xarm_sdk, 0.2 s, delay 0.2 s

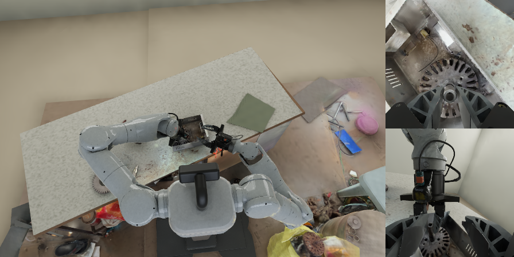R 367 -40 191, 51 86 -9, 83 -47 30, 51. L 412 67 79, 21 -23 -95, -83 48 -29, 15. Camera -155 18 1235, 47 -1 -88, -8 -100 -2
right.set_servo_cartesian([367.0, -40.4, 190.7, 105.9, -71.9, 134.0])
right.set_gripper_position(552)
left.set_servo_cartesian([412.4, 67.0, 78.8, -162.9, -5.2, -121.6])
left.set_gripper_position(160)

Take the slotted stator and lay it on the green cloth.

right.set_servo_cartesian([367.0, -40.4, 190.8, 105.7, -71.9, 134.2])
right.set_gripper_position(535)
left.set_servo_cartesian([417.3, 58.8, 119.6, -162.9, -5.2, -121.6])
left.set_gripper_position(0)
